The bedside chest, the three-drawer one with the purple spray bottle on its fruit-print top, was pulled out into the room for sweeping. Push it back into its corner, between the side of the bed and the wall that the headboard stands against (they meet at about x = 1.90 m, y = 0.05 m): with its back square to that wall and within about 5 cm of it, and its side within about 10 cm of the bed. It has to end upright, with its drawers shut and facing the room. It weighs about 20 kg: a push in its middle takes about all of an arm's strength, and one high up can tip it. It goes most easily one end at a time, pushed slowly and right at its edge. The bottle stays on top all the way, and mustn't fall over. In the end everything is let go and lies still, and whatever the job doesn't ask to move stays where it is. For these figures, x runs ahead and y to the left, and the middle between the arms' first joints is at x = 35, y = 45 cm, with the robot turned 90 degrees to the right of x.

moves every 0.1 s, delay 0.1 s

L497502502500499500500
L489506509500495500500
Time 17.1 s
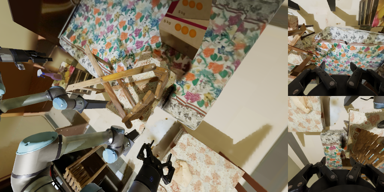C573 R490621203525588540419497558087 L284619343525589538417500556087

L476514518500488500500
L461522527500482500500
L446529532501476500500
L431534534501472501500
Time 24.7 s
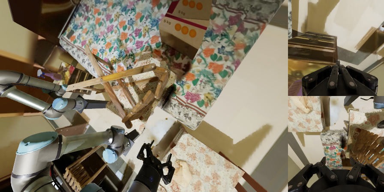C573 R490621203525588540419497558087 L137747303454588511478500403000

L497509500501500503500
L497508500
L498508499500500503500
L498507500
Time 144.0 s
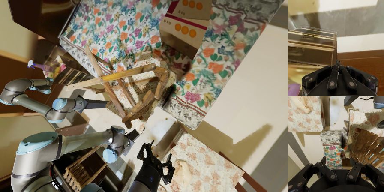C573 R490621203525588540419497558087 L050756339459583537434500425000

L500500500500500500500
L500500500
L510502495
L505500497
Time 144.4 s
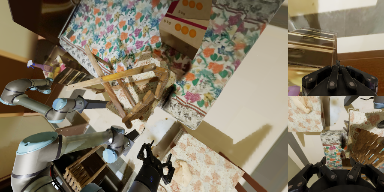C573 R490621203525588540419497558087 L050757339459584537434500425000

L503501498
hold
L495498503
L490497506500502500500
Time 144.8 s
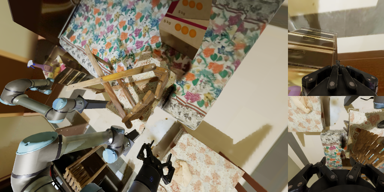C573 R490621203525588540419497558087 L051757338459583537434500425000

L488497507
L490501506500503500500
L490499507501503500500
L500500500500500500500
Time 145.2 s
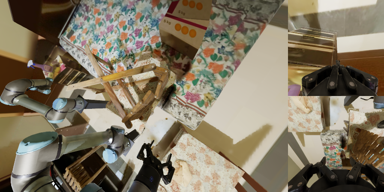C573 R490621203525588540419497558087 L049756339460584537433500426000

L500500500
L505498498
L502499499
L503500498
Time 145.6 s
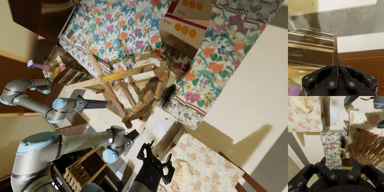C573 R490621203525588540419497558087 L049756339460584537433500426000

hold
hold
L494500503501501501500
L488500505501502501500
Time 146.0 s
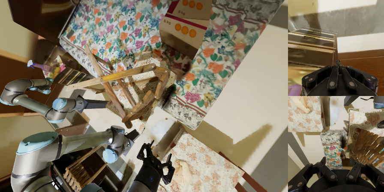C573 R490621203525588540419497558087 L049756339459584537433500426000

L486502505
L489503505500503500500
L500500500500500500500
L500500500
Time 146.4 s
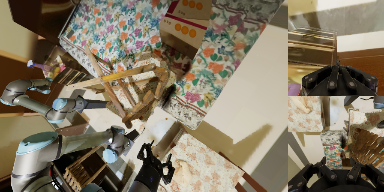C573 R490621203525588540419497558087 L047756340460583538431500427000

L505500497
L503501498
L503501498
hold
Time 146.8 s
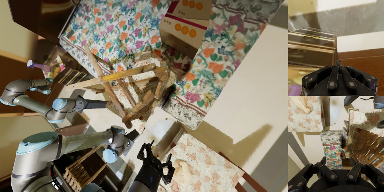C573 R490621203525588540419497558087 L048757339460583538432500427000

hold
L495501503500501500500
L490502507
L490503508500502500500
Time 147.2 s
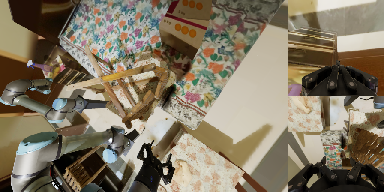C573 R490621203525588540419497558087 L047756340459583538431500427000

L492505506500502499500
L491500508500504500500
L490497509500504500500
L500500500500500500500
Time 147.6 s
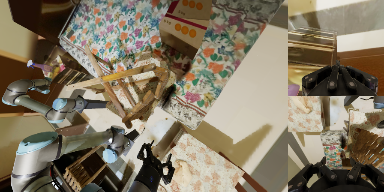C573 R490621203525588540419497558087 L045757341461584539430501429000

L500500500
L513505492
L506503496
L503501499
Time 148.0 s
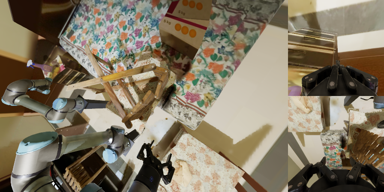C573 R490621203525588540419497558087 L046758340461584539430500429000

hold
hold
L495498503
L490497506
L489498507501500501500
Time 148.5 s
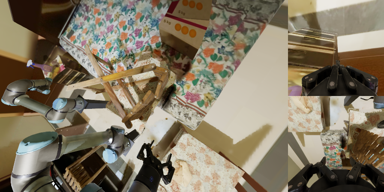C573 R490621203525588540419497558087 L045756340461583539430500429000

L491502507500502500500
L492502507
L491499509500503500500
L488497510501503501500
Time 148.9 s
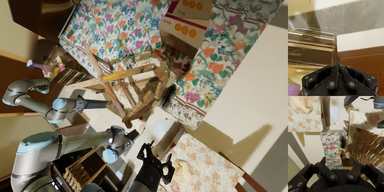C573 R490621203525588540419497558087 L043757342462584539429500430000

L500500500500500500500
L500500500
L502492501
L502494501
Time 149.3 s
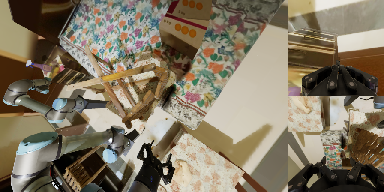C573 R490621203525588540419497558087 L043757342462584539429500430000

L503499499
hold
hold
L494500502501502501500
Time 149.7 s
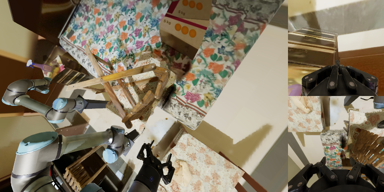C573 R490621203525588540419497558087 L043756341462584539429500430000

L489501504501503501500
L486503505501503501500
L489504505500503500500
L490500508501503500500
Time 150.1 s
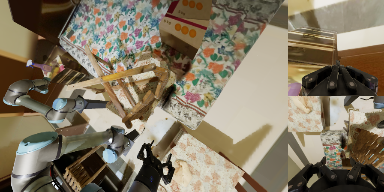C573 R490621203525588540419497558087 L040756343462583541427500432000

L500500500500500500500
L500500500
L501496499
L502499499
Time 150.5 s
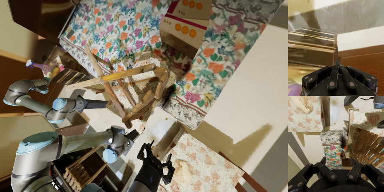C573 R490621203525588540419497558087 L040756342462583540427500432000

L503501498
hold
L495501501500501500500
L489502503
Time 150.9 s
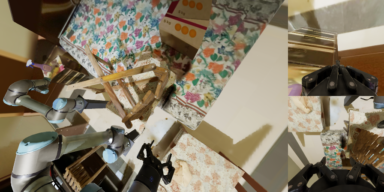C573 R490621203525588540419497558087 L041756342462583541427500432000

L487504504501502500500
L491506505500503499500
L492501508500504500500
L500500500500500500500
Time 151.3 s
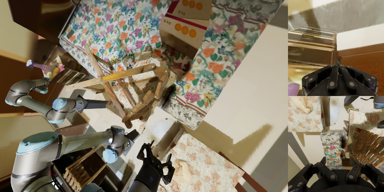C573 R490621203525588540419497558087 L037757343463583541426500433000

L500500500
L509502494
L505500497
L503501498
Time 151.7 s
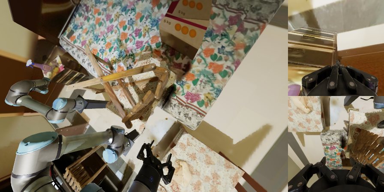C573 R490621203525588540419497558087 L038757343463583541426500433000

hold
L495499502
L491499505500502500500
L491500505
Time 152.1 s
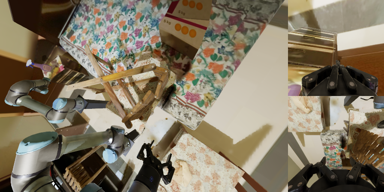C573 R490621203525588540419497558087 L037756343463583542426500433000

L494505505
L494501506500502500500
L492499508
L492497509501503501500
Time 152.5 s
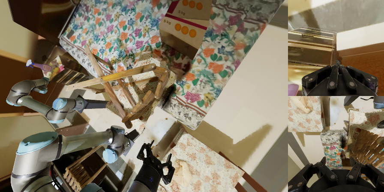C573 R490621203525588540419497558087 L035757344464584541425500434000

L500500500500500500500
L500500500
L506497497
L506498498
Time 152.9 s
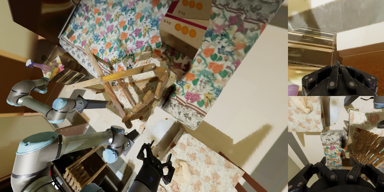C573 R490621203525588540419497558087 L035757344465584541424500434000

L503500499
hold
L497501502500501501500
L493501505501502501500
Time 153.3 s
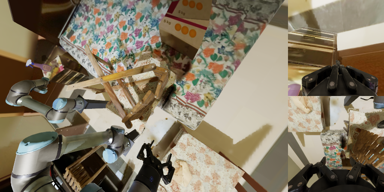C573 R490621203525588540419497558087 L036756343464584542425500434000

L491502506501503501500
L494505506
L494501506500502500500
L500500500500500500500
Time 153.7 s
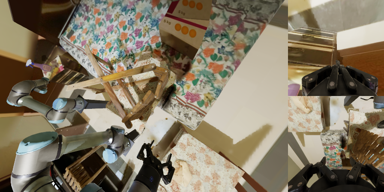C573 R490621203525588540419497558087 L034756344464583543423500436000

L500500500
L506499496
L503499498
L503501498
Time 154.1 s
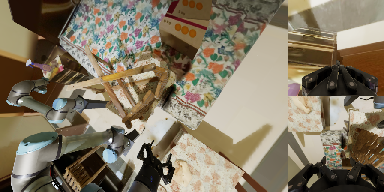C573 R490621203525588540419497558087 L034756344464583543423500436000

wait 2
L497501503
L495502507500501500500
L494503509
L496506508500502500500
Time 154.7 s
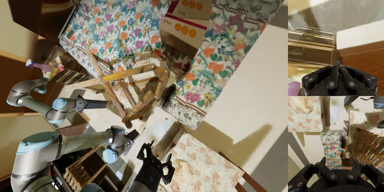C573 R490621203525588540419497558087 L033755345464583543423500436000

L495502509
L500500500500500500500
L500500500
L508500495
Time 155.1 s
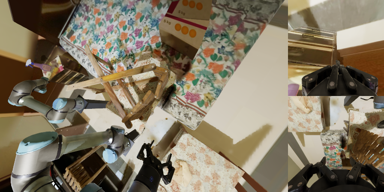C573 R490621203525588540419497558087 L032757345465583543423500436000

L505499496
L502501498
hold
L497500503
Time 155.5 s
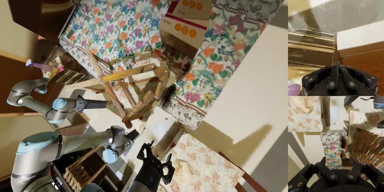C573 R490621203525588540419497558087 L034756344465583543423500436000

L494501506500502500500
L493503507
L496506507
L495502507501502500500
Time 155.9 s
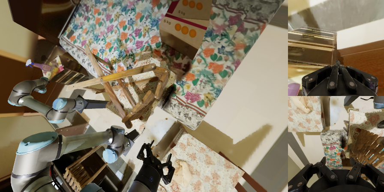C573 R490621203525588540419497558087 L032756346465583543422500437000

L495499508
L500500500500500500500
L500500500
L501497499
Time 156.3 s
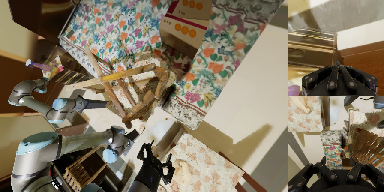C573 R490621203525588540419497558087 L032757345466584543422500437000

L502500499
L503502498
hold
hold
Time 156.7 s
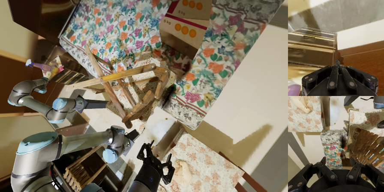C573 R490621203525588540419497558087 L033757345466584543422500437000

hold
L504502496
L509505493501501500500
L512506490
L512506490
L512505490
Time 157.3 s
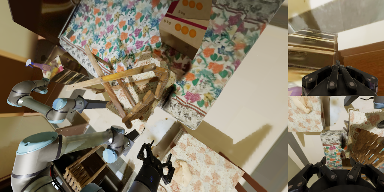C573 R490621203525588540419497558087 L036758343466583544422501438000

L512506490500501501500
L514505493
L515505497500502500500
L516505500501502500500
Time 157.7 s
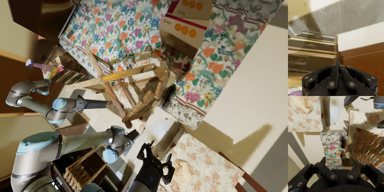C573 R490621203525588540419497558087 L040760340466583544421500438000

L516505502
L517506501501502501500
L516505501
L516504503501502500500
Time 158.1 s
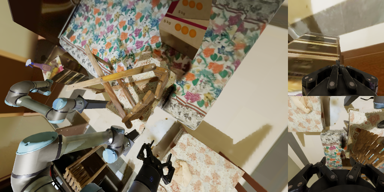C573 R490621203525588540419497558087 L046762340466582545420500440000

L515503505
L516503506501502500500
L516503506500502500500
L516503505500503500500
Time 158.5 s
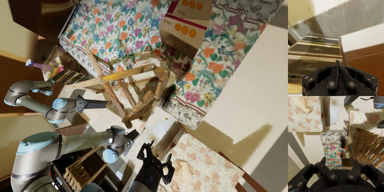C573 R490621203525588540419497558087 L051763341467582547419501442000

L516502506
L514502505501502501500
L514501506
L514501506501502501500
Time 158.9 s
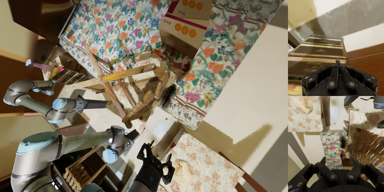C573 R490621203525588540419497558087 L056764343468582548417500444000

L516501508
L515500508501503500500
L516500508
L516500507501503500500
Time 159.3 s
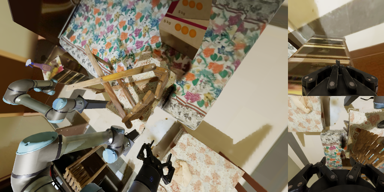C573 R490621203525588540419497558087 L062764345469581550416501446000

L516501508
L515501507501502501500
L515500508
L515500507501502500500
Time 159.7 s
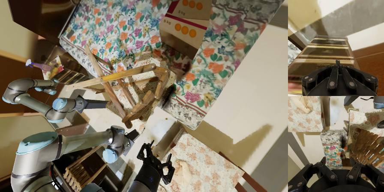C573 R490621203525588540419497558087 L067765348469580551415501448000

L515500508
L516501508501502500500
L516500508501502501500
L515500507
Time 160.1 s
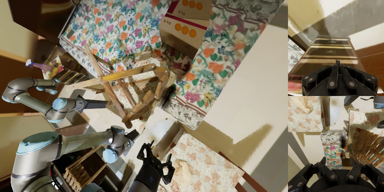C573 R490621203525588540419497558087 L072765351470580553414501450000

L515500507501502500500
L516500508501503500500
L516500508
L516500508500503500500
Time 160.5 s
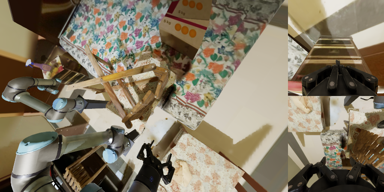C573 R490621203525588540419497558087 L078765353471579554412501452000

L516501508
L516501507501502501500
L515500508
L515500507501502501500
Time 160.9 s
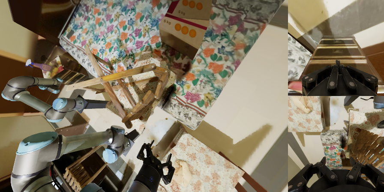C573 R490621203525588540419497558087 L083764356472578556411501454000

L516502507
L516501507501503500500
L516500508
L516500508501503500500
